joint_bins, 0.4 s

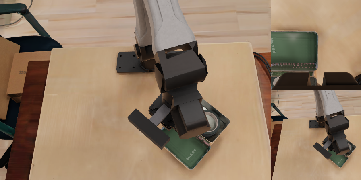R joints 18 79 53 -67 0 59, 162 92 77, -4 -1 -100, -65 -76 3, 1. Camera 446 43 745, -43 -10 -90, -5 99 -9

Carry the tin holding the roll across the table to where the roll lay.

191 129 126 131 128 108 0
